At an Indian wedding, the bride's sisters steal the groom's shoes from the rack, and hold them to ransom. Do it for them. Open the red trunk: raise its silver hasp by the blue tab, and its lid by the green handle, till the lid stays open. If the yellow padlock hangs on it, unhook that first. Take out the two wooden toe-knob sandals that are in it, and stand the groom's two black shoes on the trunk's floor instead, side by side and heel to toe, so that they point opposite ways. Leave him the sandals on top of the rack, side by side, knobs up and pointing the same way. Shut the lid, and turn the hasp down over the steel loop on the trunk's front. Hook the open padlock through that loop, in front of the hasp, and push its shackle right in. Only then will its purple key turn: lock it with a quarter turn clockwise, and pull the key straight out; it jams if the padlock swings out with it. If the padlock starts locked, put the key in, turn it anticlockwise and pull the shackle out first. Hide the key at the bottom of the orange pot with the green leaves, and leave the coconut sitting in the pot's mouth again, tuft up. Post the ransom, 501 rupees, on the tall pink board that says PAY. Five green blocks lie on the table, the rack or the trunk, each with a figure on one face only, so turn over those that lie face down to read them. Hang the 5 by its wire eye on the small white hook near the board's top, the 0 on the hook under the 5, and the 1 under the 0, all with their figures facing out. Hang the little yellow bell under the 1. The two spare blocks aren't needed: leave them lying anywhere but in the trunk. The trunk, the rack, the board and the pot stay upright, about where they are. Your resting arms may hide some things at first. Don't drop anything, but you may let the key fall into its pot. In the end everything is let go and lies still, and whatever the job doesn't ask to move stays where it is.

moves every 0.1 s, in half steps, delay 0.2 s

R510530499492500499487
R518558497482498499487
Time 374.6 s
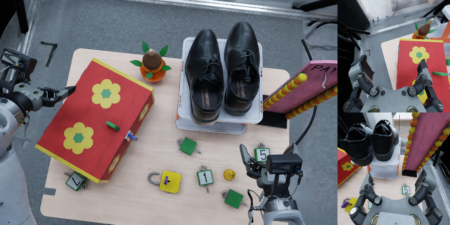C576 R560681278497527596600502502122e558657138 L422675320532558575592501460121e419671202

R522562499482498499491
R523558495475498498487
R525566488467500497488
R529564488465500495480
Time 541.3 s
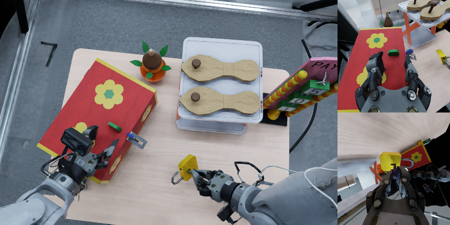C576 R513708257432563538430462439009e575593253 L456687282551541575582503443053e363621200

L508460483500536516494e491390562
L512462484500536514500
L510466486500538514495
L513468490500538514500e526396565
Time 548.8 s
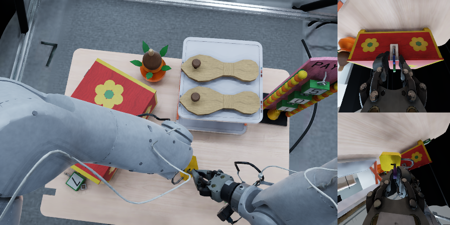C576 R513708257432563538430462439009e575593253 L472700279463591520450499413025e454573262

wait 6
L510472497500498498500
L519444493
L518454497501498496500
L509472521498492484500e443488512
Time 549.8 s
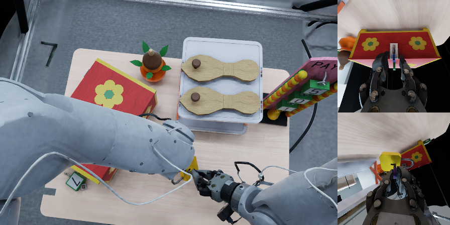C576 R513708257432563538430462439009e575593253 L474694278463591520451499413025e451571262

L502476540494484473500e414492521
L502480556495478468506
L505486562497478468506
R474502516 L500496557500480472506
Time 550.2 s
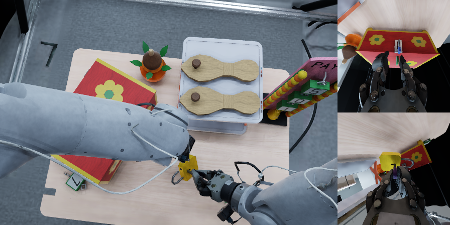C576 R513708257432563538430462439009e574594253 L476690284477596514459504409027e441568263

R448504532502500498493 L497502547499484478500
R429502539504496497493 L498504541499486480500e447522510
R453500521 L498502527500490488500e461518508
R453502523502498500493 L500502524498490486500
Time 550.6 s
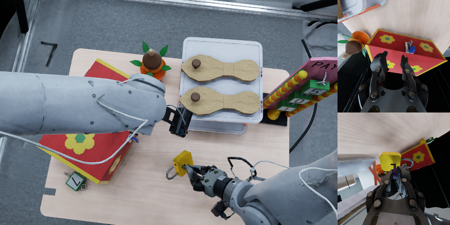C576 R504708263434564539430464439009e571594254 L477689295493599512472510404033e429569265

R446506530502498498493 L503502532499488480500
R429502537504496497493 L499502545499484478500
R453500523 L496504527498490488500
R451500521504498499493e482512505 L496504527500492488505
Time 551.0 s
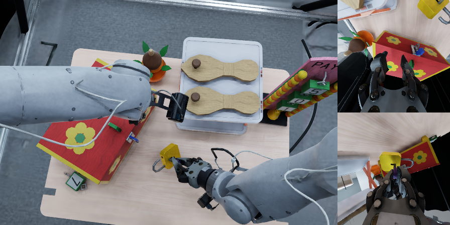C576 R496710268435565539429466438009e566595255 L478689300504599511480511403033e423572266

R444506531e479516505 L498504531499490482505
R429502537504498499493 L496502541499486478500
R453500523 L496502527500490488500
R479498507 L497504535500488484500
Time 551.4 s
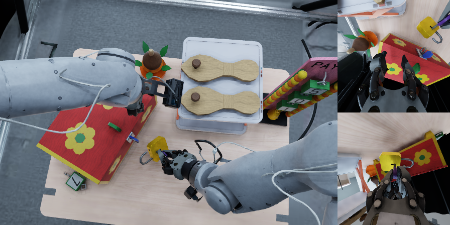C576 R485710274435565540429469437009e561597257 L478690307516598511490513401037e416576266

L501504548498482472500e456540500
L493504564499478468505e445550500
L497504561499478466505
L499504559497478466505
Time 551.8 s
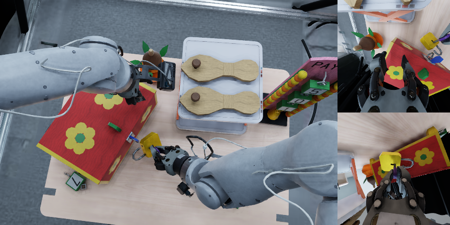C576 R483710275435565540429469436009e559598257 L479690315530594513502513401039e411581266

L495506559497478468500
L495506559499478468500
L495504559499480468500
L495504535499488482500
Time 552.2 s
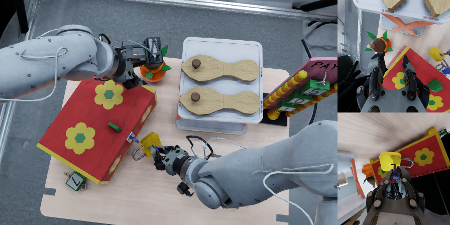C576 R483710275435565540430469436009e559598257 L480690327550585518519509402043e405590266

L494504531500488484500e488534498
L501500534499488480500e488538498
L493504537499486480500
L497504521500492488500
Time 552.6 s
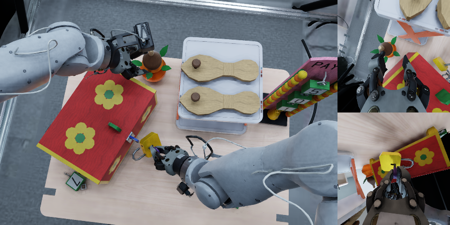C576 R483710275435565540430469436009e559598257 L480690335561576522529505404043e403596266

L496504517501494492500
L499502518501494490500
L499502518501492490500
L500502514499494492500
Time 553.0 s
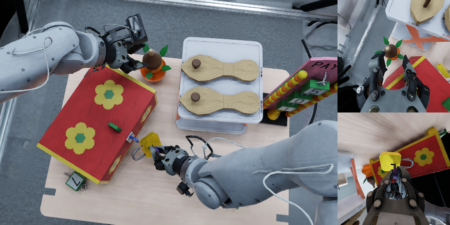C576 R483710275435565540430469436009e559598257 L480690340566571526534503406043e402601266

L500502514499494492500
L500502514501494492500
L500502512501496492500
L499502510501496494500
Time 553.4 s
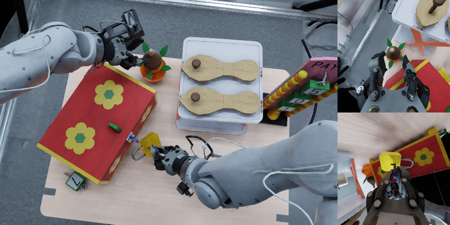C576 R483710275435565540430469436009e559598257 L480690342568567529538501408043e403603266

L499502506
hold
hold
hold
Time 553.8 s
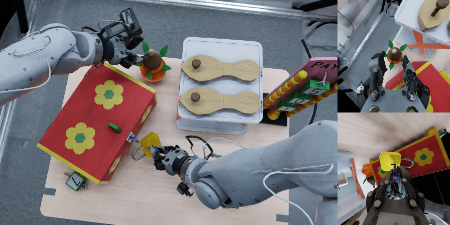C576 R483710275435565540430469436009e559598257 L480691344570565530540500408043e403605266

hold
R490492503500502500493
R483484509502506502493
R482480513
R489484510
R496486511
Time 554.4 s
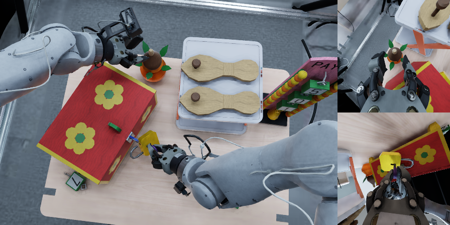C576 R481708276436564542428469438009e559597257 L480690344570565530540500408043e403605266

R496486513
R496486515
R496486517
R500490516
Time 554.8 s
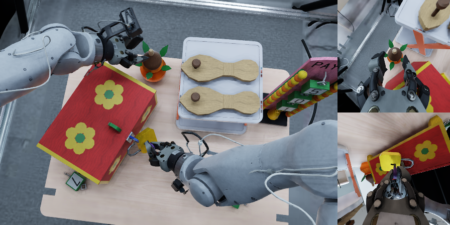C576 R480706278436564542428469438009e558595257 L480690344570565530540500408043e403605266

R502492516500502500493
R513502516494506503492
R521508519491510507493
R524514513483520511493
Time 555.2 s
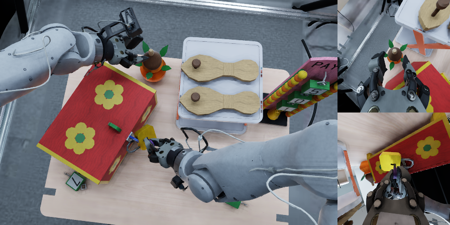C576 R480705280435564541428467439009e560595256 L480690344570565530540500408043e403605266

R523518503475524512493
R511512494474524514492
R508510497476526514493
R505508493476526516492
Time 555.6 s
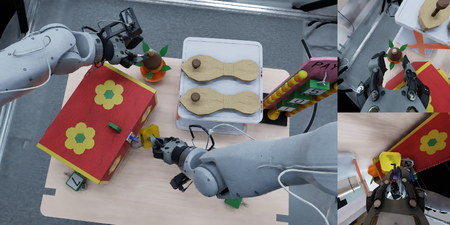C576 R483708282436565541423453456009e565598256 L480690344570565530540500408043e403605266

R504508489474526516493e541532492
R504508489474524516493e541532490
R502508488474524518493
R499508490479520523493
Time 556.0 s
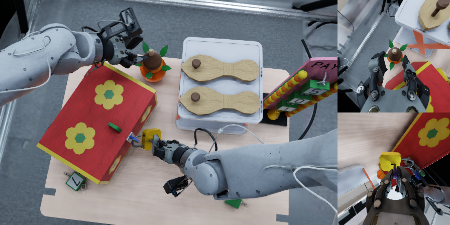C576 R484709280437566541424439480009e571603255 L480690344570565530540500408043e403605266

R495508491484518529493
R495512495486518530493
R493512495487516532493
R495512497489516532493
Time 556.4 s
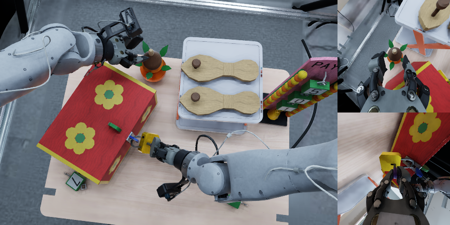C576 R482710279428556542438421499009e578613252 L480690344570565530540500408043e403605266

R493510495487516532493
R491508495487516532492
R491508495489516532493
R492500497494510525493e515548476
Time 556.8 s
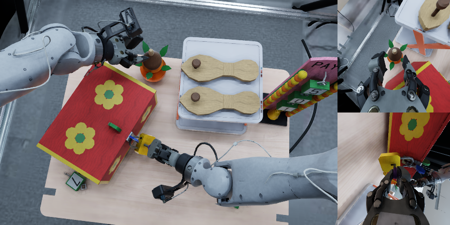C576 R481712278422544545456411511009e581622249 L480690344570565530540500408043e403605266

R492494499499504518493e512534482
R493484507504504514493
R491480507508502511493
R493484505499502510493
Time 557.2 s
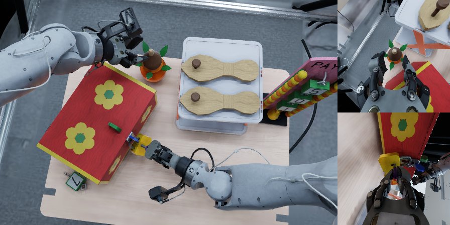C576 R479711278419534548469406515009e582629246 L480690344570565530540500408043e403605266

R496492503489504510492
R498490502487504510492
R498490502487506510492
R501496506492504511492
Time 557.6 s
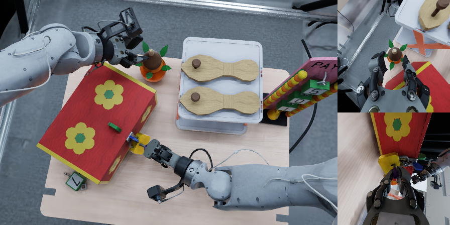C576 R479711278418532548475405520009e583630245 L480690344570565530540500408043e403605266

R501500506494502511492
R503502508497504508492
R505504507495504509492
R505508505493502509492
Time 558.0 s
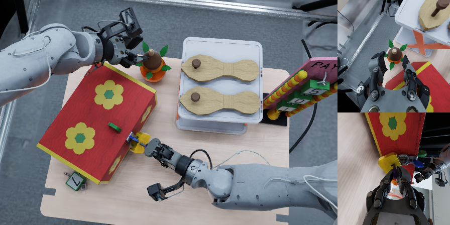C576 R479711280418529549481405525009e584632243 L480690344570565530540500408043e403605266

R507508507495502505492
R507504503478508513492e519520479
R502500500461514524492e526526470
R504500501453518527492
